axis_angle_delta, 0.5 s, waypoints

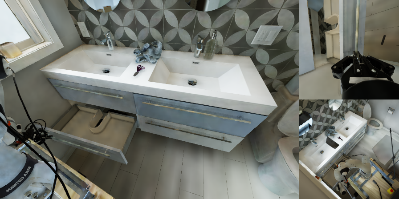R 154 410 -353, 59 -14 -80, -81 -15 -57, 11. Camera 122 -491 451, 61 35 -71, 45 -89 -5

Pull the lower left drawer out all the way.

position: -3.4 -0.5 0.3; rotation: -0.05 0.88 -0.47 1.9; gripper: 0.0
